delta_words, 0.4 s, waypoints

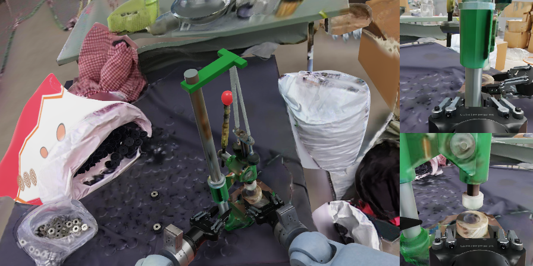R -16 969 660, -39 37 84, 91 0 42, 58. L -98 940 608, 56 32 77, 81 -1 -59, 28. Camera 1012, -13 71 69, 98 18 0

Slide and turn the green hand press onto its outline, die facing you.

R up 1 away 5 ccw 3 open 18 L left 22 up 8 away 19 tipaway 1 tipleft 2 open 15
